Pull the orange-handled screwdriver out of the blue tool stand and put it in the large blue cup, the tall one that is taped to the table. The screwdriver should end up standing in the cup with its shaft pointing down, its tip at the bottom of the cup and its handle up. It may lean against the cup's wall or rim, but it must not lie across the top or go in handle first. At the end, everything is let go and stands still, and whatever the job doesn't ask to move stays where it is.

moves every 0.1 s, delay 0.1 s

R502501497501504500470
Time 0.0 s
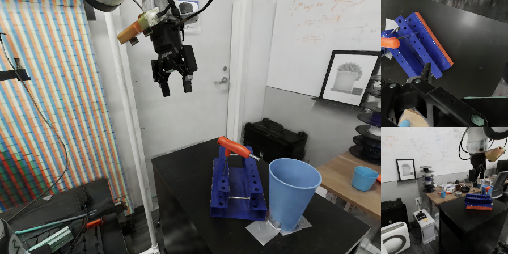C525 R493533368513596474432528568088e415430294

R505501495501508500470
R511502488502517500472
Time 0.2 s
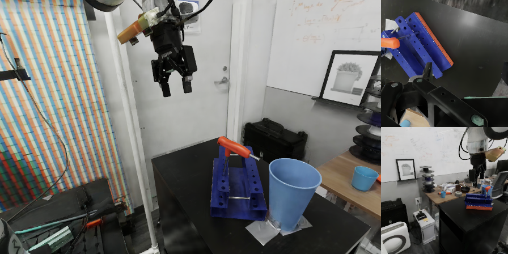C525 R493533368513596474433528569075e415430294

R516504482504524501482
R520505478505530501492
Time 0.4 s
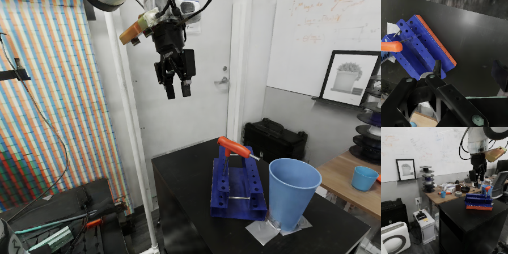C525 R495533365511596474440527575057e416430294

R521505476505533501500
R521505477505534501500
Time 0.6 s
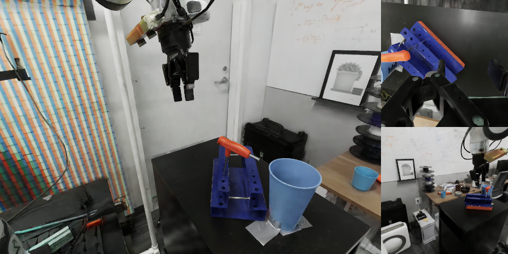C525 R498534361507596475453526584057e416430294

R520505479506535501500
R520504480506535501500
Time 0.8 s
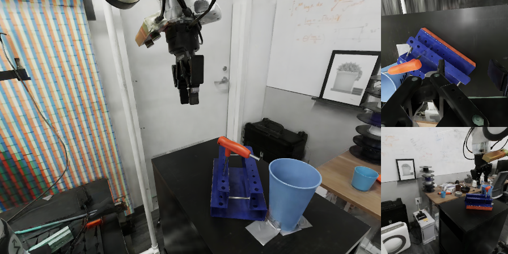C525 R501535357502597476468524592058e418430294

R521504481506535501500
R522504482506535501500
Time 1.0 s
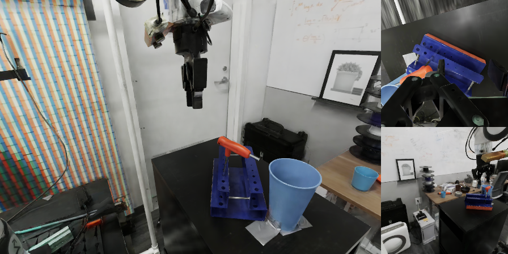C525 R504536353498598478484521596058e419430294

R523504483506535501500
R525504483507535500500
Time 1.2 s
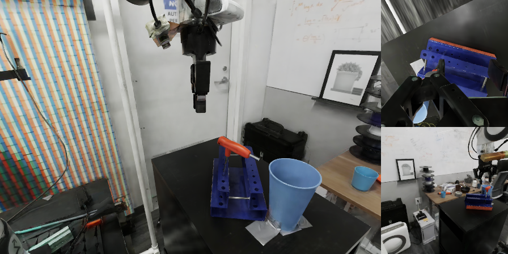C525 R507537350494598481501519598058e420430294

R525504484507535500500
R525503483507535500500
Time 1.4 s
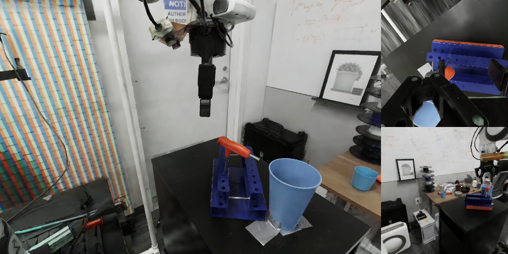C525 R510537346492599485518516597058e421430294

R525503483506535500500
R525503483506534500500
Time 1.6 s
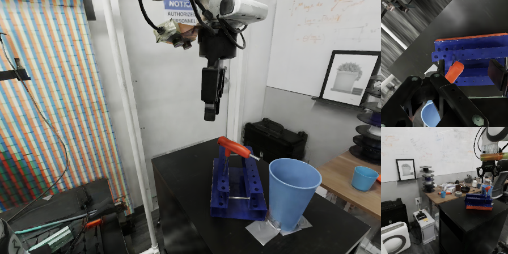C525 R513538343490599489534513593058e422430293

R525503484506534500500
R523503486506531500500
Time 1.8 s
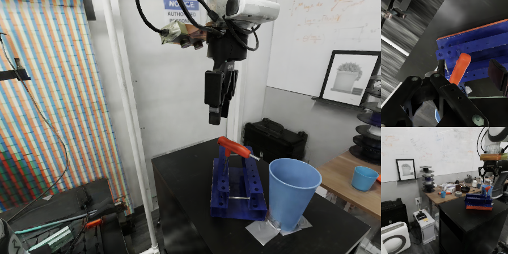C525 R517539339488599494549511586058e423430293

R521503488505527500500
R516502493504520500500
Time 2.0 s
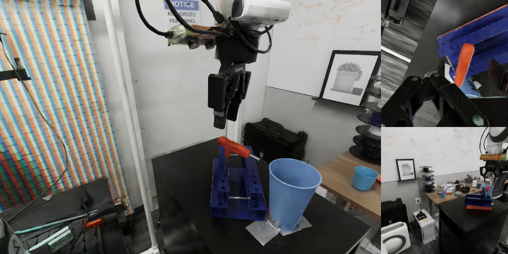C525 R519539337488599498561509579058e424430293

R513501497503515500500
R509500501502510500500
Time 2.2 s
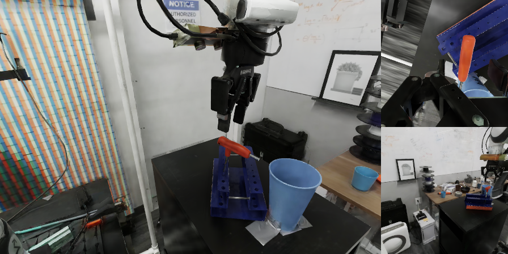C525 R521540335488599499567509574058e425430293

R507499503502506500500
R506498504502504500500
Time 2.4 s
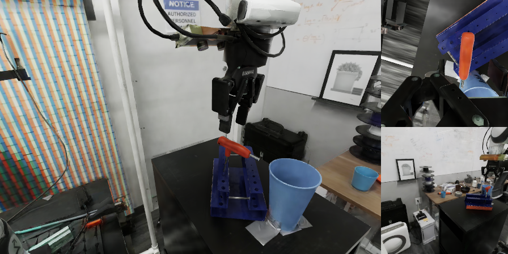C525 R521540335488599500569509572058e425430293

R505498504502503500500
R505498503502503500500
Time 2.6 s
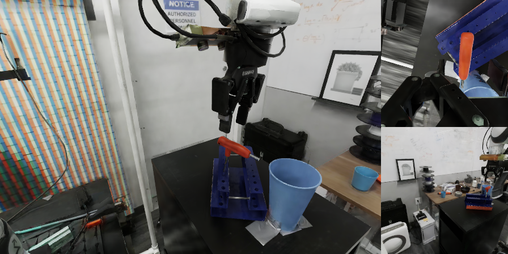C525 R521540335488599500570508571058e425430293

R505499503502503500500
R505499503502503500500
R505499503
R505499502
R505499502
R504499502
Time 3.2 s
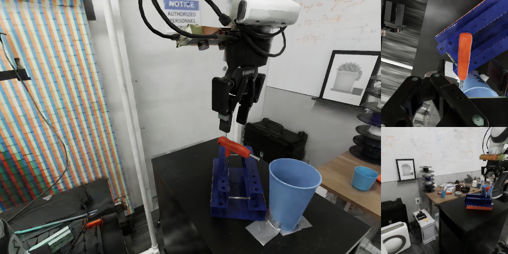C525 R522540335488599501570508571058e425430293

R504499502
R504499502
R504499502
R504499502
R503499502
R503500501
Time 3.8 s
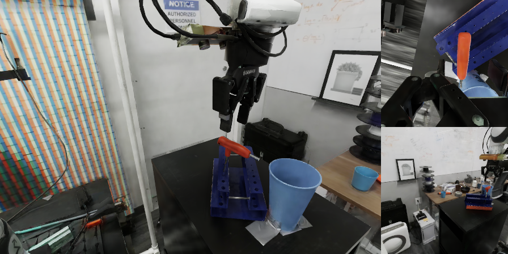C525 R522540336488599502571507570058e425430293

R502500501
hold
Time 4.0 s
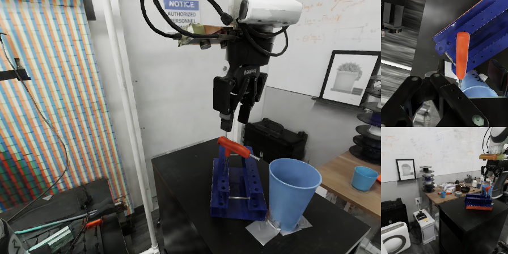C525 R522540336488599502571507570058e426430293

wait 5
R499507500
R498514500
R497525500
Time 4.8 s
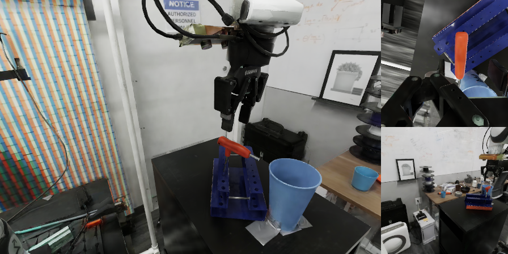C525 R523540336488599502571507570058e427430293

R494533500
R492533500
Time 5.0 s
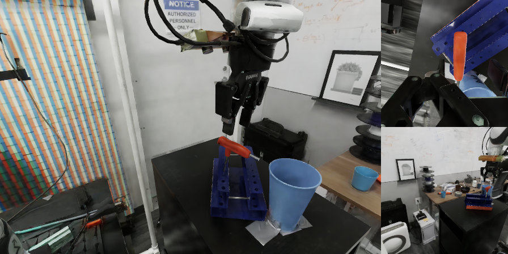C525 R523544336488599503571507570058e428430293

R491529500
R492521501
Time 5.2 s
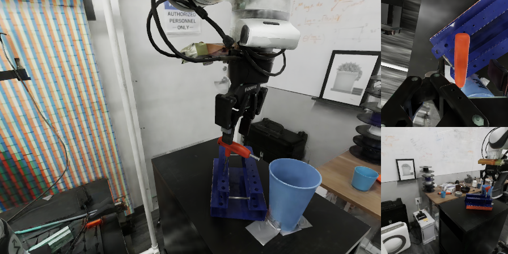C525 R523549336488599502572507569058e430431294

R492515501
R492510501
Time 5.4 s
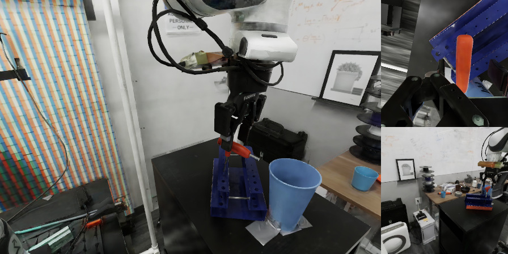C525 R523552336487599502572507569058e431431294

R492507501
R493505502500499500460
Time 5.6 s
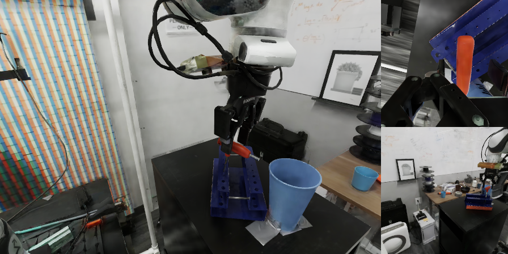C525 R523552336487599502572507569058e432431294

R493503502500499500460
R493503502500499500460
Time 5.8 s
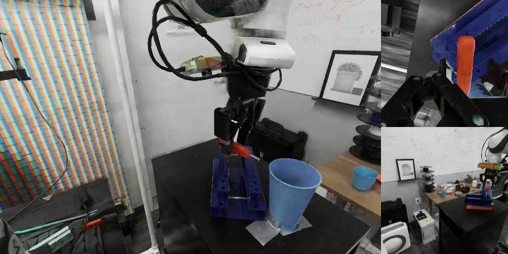C525 R523553336487599503572507569045e432431294

R493502502499499500460
R494502502499499500465
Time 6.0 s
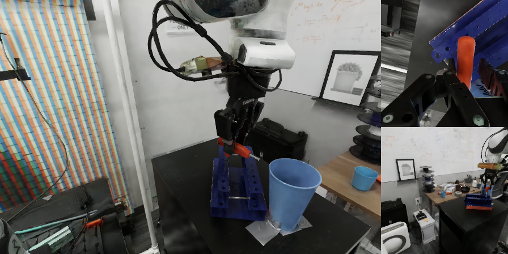C525 R523553336487599503572507569026e432431294

R494502501499499500475
R494502501499499500482
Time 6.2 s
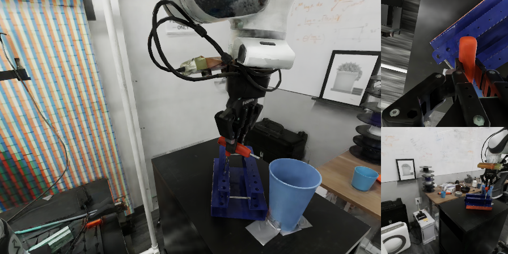C525 R522553336487599503572507569018e432431295

R494502501499499500482
R494502501499499500482
R494502501
R494502501
R494502501
R494502501
R494502500
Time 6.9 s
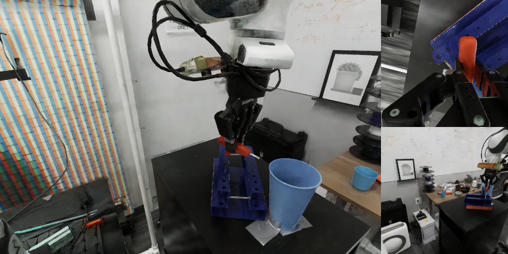C525 R522553337487599502571507570018e432431295

R495502499
R495502498
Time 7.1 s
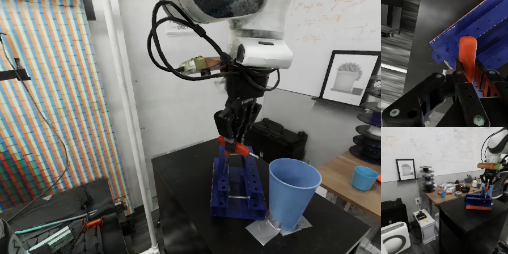C525 R522553337487599502571508570018e432431295

R495502498
R495502498
R495502498
R495502498
R495502498
R496502498
R496502498
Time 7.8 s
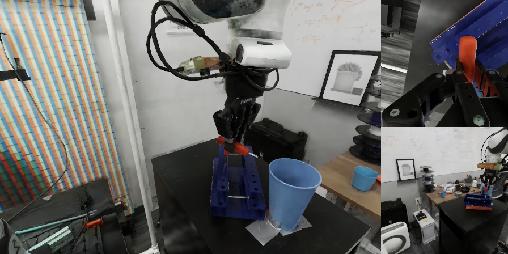C525 R522553337487599502571508570018e432431295

R498497497
R499492497
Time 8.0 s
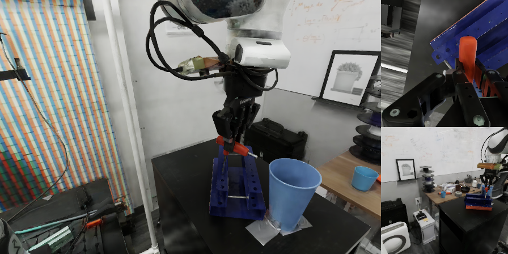C525 R521553337487599502571508570018e431431294

R501477497
R503463496
R505448496
R507438496
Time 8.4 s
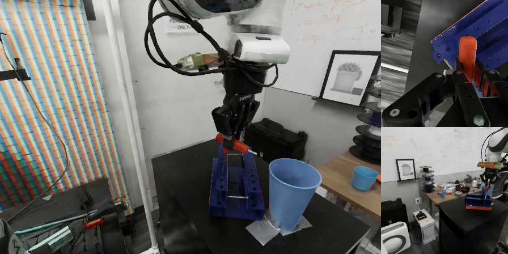C525 R521548337487599502571508570018e429431294

R510430495
R512426495
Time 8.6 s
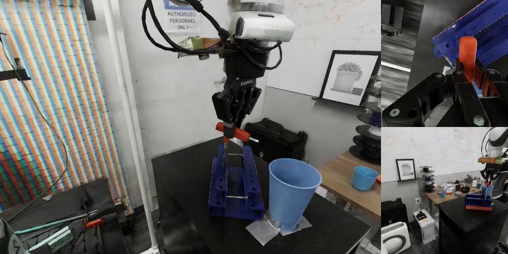C525 R521540337487599502571508570018e426430293

R521423487502500501490
R530423480505501502490
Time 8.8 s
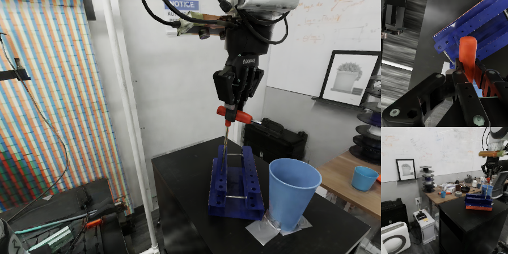C525 R522530337488599502571508570018e424430292

R546436468507501503490
R559451461509500504490
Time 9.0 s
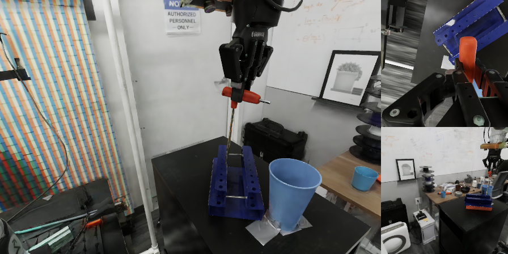C525 R527520334488599504572506569018e424430291

R568471458511499505490
R574487458511498506490
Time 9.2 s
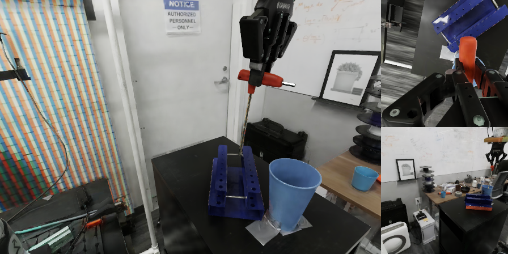C525 R534514327488599508573504568018e427430291

R571498463510498506490
R566502468510498506490
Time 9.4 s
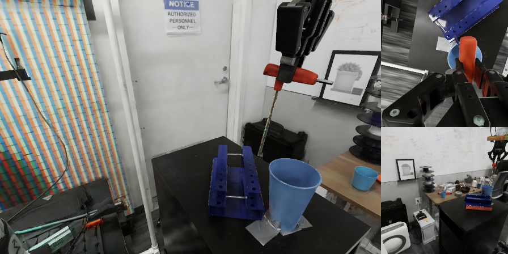C525 R543515320486598512573502568018e435432291

R552500477508497505490
R540496484506497503490
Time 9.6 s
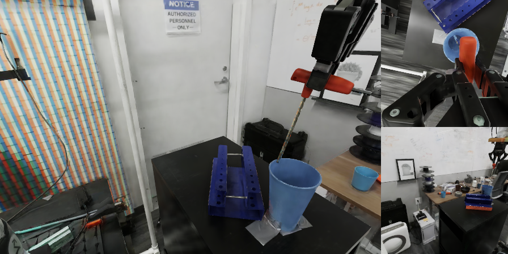C525 R551517316483597516573502568018e443434291

R526492491505497502490
R517489496504497501490
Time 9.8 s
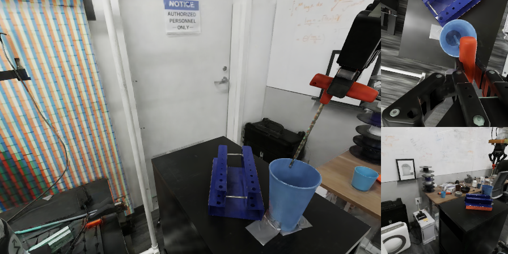C525 R555518315482597517573502568018e447435292

R511488497503498501490
R508488497503498500490
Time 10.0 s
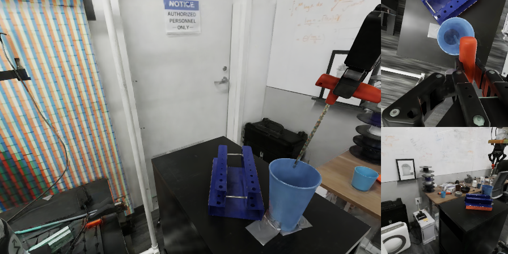C525 R555517315482597517573502568018e449436292

R507490496503498500490
R507491496503498501490
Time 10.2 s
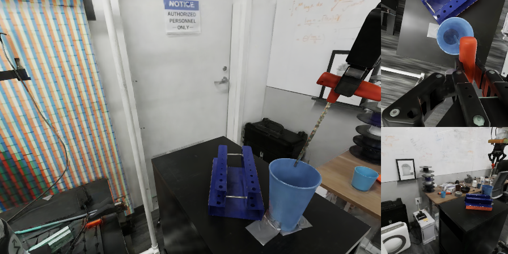C525 R556517315482597517573502568018e449436292

R507491496503498501490
R507491496503498501490
R507491496503498500490
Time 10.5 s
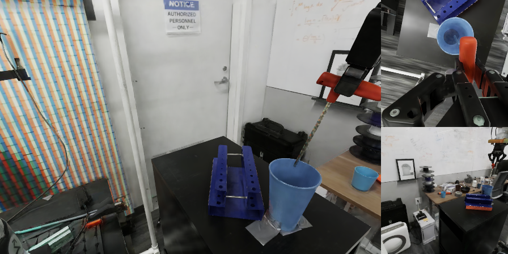C525 R555517315482597517573502568018e449436292

R507491496503498500490
R507492496
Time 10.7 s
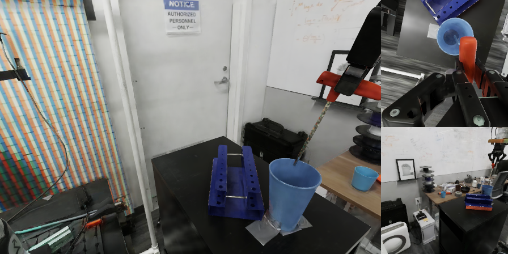C525 R556517315482597517573501569018e449436292

R506493497
R506494497
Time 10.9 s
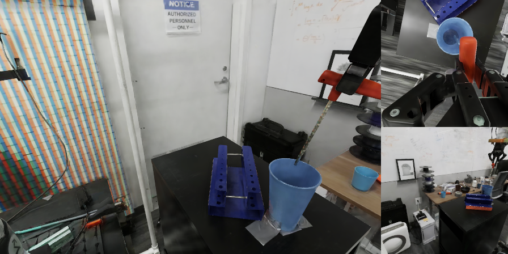C525 R556516315482597518572501569018e449436292

R505495497
R504497497
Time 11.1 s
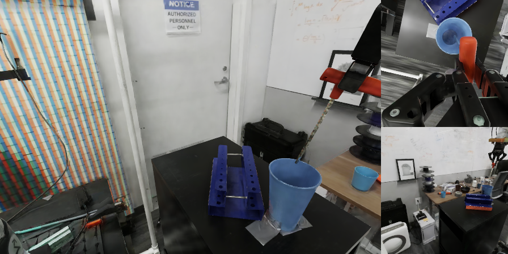C525 R557515314482596519572500569018e450436291

R502498499
hold
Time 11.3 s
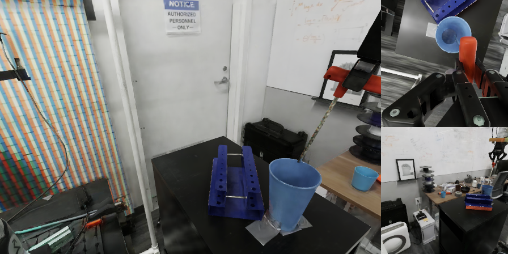C525 R557515314481596519572500570018e450436291

hold
hold
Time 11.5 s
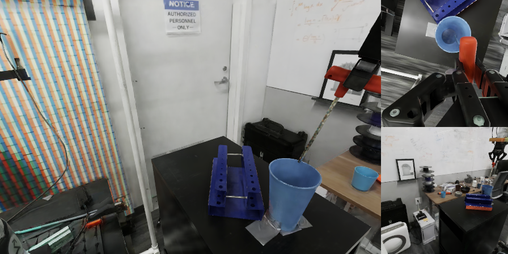C525 R557515314481596519572500570018e450436291

hold
R499510501
R499520501
R498539502
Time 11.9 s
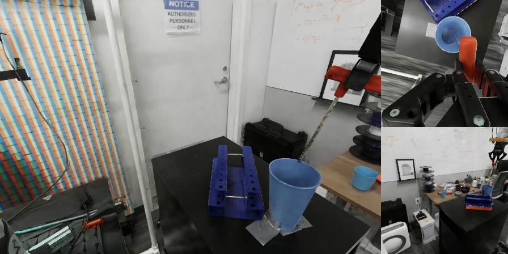C525 R557516314481596519572500570018e451437291

R497556503
R496567504
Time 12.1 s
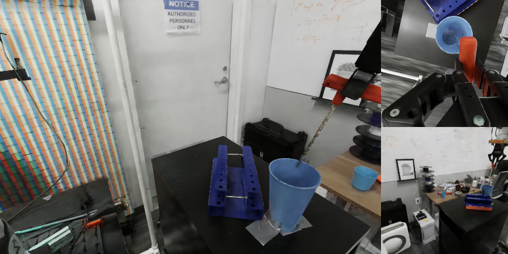C525 R557522314480596519572501570018e452437292

R494572505
R493566506
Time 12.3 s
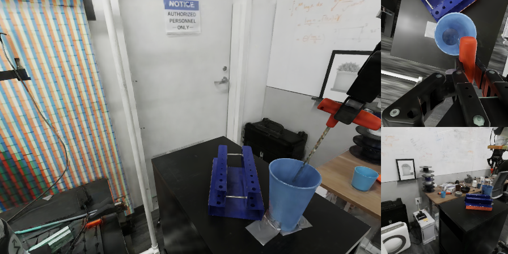C525 R557532314480596519572501570018e454438292

R493559506
R494545505
